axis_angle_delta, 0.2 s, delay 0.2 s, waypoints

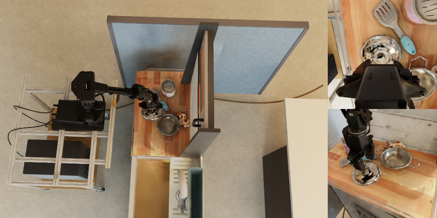R 247 46 54, 1 1 -100, 100 5 1, 37. Camera 333 -344 1420, -2 28 -96, 100 10 0

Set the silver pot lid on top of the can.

position: -0.1 0.2 -0.6; rotation: -0.29 0.84 0.46 0.3; gripper: 3.7
